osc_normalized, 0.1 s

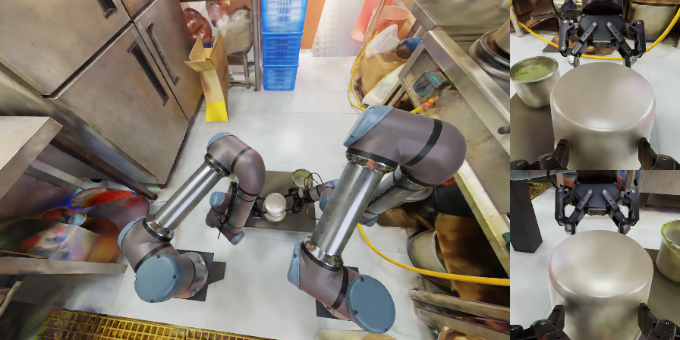R 373 -109 255, -12 75 -65, 99 17 0, 79. L 351 9 254, 14 -75 -64, -98 -18 0, 74. Camera 61 -18 1204, 48 10 -87, 9 -99 -6

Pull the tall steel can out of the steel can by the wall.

[-0.001, -0.004, 0.052, 0.000, 0.004, 0.003, -0.67, -0.002, 0.005, 0.050, 0.015, -0.002, -0.004, -0.67]
